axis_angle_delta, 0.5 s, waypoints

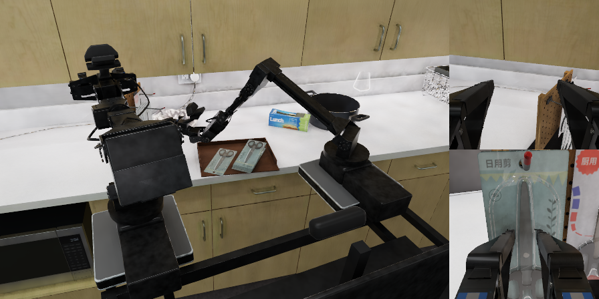R 509 162 184, 55 83 10, 83 -56 1, 22. L 294 311 466, 100 7 5, 7 -100 -1, 65. Camera -591 313 747, 79 -32 -53, -37 -93 0

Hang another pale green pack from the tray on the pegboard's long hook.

right position: -5.8 -15.1 -1.9; rotation: -0.86 -0.10 0.50 31.4; gripper: 3.3
left position: 0.0 0.0 0.0
